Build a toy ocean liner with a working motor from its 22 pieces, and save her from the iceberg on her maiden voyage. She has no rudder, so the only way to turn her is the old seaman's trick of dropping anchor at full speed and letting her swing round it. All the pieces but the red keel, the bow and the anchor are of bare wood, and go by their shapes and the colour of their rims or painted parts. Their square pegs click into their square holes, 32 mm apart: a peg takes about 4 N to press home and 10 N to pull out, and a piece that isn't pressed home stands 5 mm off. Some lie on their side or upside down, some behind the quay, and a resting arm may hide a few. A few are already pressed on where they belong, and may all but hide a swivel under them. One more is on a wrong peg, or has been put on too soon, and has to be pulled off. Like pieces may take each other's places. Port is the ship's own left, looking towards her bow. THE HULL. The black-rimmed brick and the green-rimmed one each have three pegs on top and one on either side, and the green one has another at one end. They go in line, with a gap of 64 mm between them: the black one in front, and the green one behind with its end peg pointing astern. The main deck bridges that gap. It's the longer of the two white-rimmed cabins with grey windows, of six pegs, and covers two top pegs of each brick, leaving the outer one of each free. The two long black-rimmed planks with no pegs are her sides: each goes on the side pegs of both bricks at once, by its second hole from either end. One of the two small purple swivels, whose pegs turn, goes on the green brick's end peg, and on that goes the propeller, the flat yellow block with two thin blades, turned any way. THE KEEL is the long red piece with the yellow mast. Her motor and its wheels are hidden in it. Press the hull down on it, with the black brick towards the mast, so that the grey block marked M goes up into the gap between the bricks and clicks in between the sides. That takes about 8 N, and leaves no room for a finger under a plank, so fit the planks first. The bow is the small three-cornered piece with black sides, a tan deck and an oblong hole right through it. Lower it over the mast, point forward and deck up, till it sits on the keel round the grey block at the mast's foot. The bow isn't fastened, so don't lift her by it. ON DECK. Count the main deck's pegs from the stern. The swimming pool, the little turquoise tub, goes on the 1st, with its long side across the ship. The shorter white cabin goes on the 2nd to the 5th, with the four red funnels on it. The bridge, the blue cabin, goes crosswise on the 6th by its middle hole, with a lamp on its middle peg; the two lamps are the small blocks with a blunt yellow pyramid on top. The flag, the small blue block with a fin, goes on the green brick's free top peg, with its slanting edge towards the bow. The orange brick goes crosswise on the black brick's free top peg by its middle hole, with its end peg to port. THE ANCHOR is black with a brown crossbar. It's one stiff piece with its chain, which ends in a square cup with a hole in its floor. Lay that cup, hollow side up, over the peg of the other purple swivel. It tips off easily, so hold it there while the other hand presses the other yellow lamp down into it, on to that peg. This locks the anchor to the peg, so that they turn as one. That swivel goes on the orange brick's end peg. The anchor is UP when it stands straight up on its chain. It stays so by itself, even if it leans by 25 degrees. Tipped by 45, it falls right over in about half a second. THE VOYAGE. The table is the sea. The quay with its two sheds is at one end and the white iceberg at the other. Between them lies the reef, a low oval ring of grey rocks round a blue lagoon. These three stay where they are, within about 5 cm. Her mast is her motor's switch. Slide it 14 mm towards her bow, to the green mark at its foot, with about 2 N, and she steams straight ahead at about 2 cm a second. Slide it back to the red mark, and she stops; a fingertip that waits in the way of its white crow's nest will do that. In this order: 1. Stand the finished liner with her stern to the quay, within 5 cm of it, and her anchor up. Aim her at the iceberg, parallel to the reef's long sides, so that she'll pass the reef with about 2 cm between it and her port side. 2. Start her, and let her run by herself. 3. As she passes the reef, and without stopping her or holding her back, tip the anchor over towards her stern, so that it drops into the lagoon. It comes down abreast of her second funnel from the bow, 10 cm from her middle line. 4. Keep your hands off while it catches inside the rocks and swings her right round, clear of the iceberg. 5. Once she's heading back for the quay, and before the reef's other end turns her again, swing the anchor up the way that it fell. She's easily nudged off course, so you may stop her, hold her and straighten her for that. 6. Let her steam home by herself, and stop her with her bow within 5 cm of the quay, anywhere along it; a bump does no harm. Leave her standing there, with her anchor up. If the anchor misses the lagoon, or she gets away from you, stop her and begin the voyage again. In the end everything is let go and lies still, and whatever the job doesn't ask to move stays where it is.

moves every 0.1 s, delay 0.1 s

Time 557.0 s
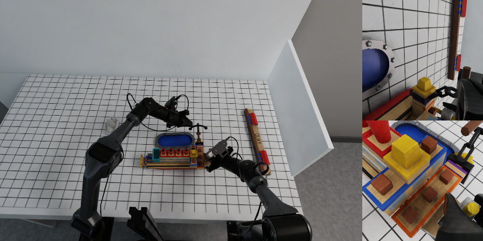C557 R537721350449564558575499566025 L521710381580560503560420498000

L501498500
L501498500
L501498501
L502498501
L501498501
L501498501
L501499501
L501499501
L501499501
L501499501
R501500500500500500507 L493494495502500502500
R502500500 L485489489505501505500
R505500500 L474484483508501509500
R507500500 L468484481510501512500
R509500500 L467486481509501513500
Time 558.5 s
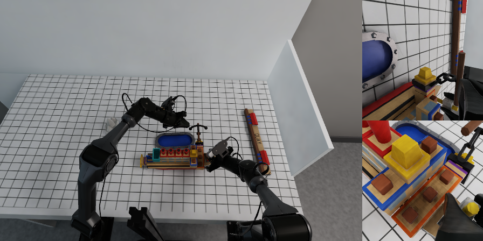C557 R538721349449564557575500567025 L516706377577563505564423494000

R511499501 L465489481509501513500
R512499501 L464492479509500513500
R512499502 L463493478508500513500
R512499502 L463494478508500513500
R513498503 L462495479509500513500
